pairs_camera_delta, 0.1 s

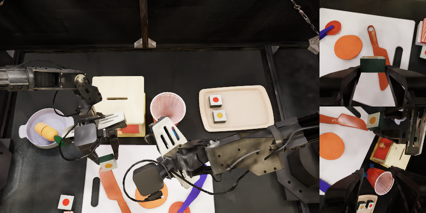R -13 98 697, -51 7 86, -46 -87 -20, 51. L -132 130 763, 24 88 40, -96 28 -4, 36. Camera 866, 2 -44 -90

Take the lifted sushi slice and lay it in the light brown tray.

R: position x=-4 y=-1 z=-6 rotation rx=-0.1 ry=-1.0 rz=+0.2 grip=+1 | L: position x=+48 y=-24 z=-14 rotation rx=-18.1 ry=+0.9 rz=-9.8 grip=-14
